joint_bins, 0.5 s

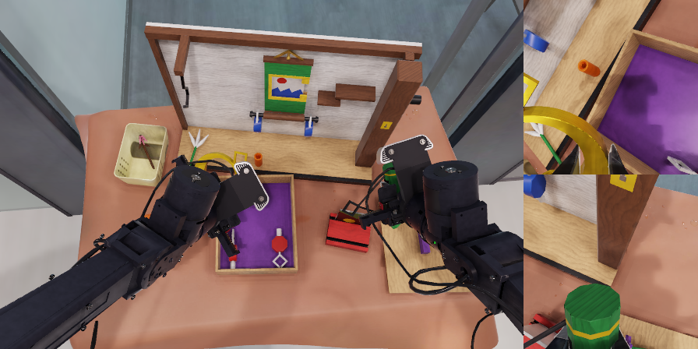R joints 15 77 44 -11 3 -3, 360 -219 151, 66 13 -74, 26 -96 7, 26. L joints -36 96 56 -5 -5 35, 365 55 127, 57 -33 -75, -80 -44 -42, 17. Camera 126 -3 813, 37 0 -93, -3 -100 -1

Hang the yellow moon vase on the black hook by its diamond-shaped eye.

128 128 128 128 128 128 0 129 119 88 215 111 97 0
